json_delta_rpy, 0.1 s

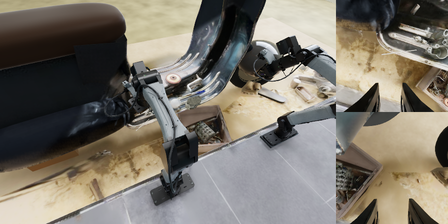R 268 -310 202, 62 11 -78, 29 -95 10, 34. L 296 357 205, 41 12 -91, 32 -95 2, 25. Camera -217 462 769, 59 -28 -76, -43 -90 0

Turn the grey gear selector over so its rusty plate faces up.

{"right": {"position": {"x": -0.6, "y": 11.9, "z": -4.3}, "rotation": {"roll": -0.9, "pitch": -2.6, "yaw": 2.7}, "grip": 0.34}, "left": {"position": {"x": 4.1, "y": -3.1, "z": -6.8}, "rotation": {"roll": -0.1, "pitch": 0.4, "yaw": 3.8}}}
